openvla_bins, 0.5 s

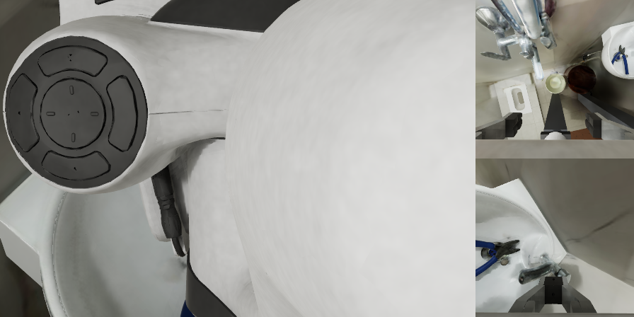R -44 -54 795, 10 -12 99, -21 -97 -9, 0. L -221 265 370, -2 55 83, 79 -51 35, 78. Camera 771, 1 -53 -85

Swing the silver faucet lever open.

131 124 146 128 128 130 0 128 128 128 128 128 128 255
